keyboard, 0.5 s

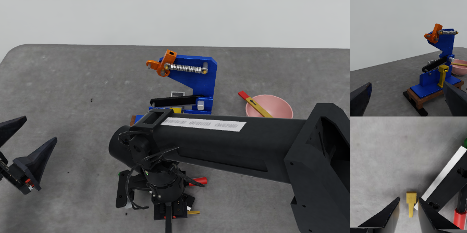R 3 586 279, 16 99 2, -1 -1 100, 19. L -241 407 333, 59 0 81, 81 -1 -59, 80. Camera 618, 0 74 67, 100 0 0

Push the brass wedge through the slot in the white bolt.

R> d2 f13 w1 x1
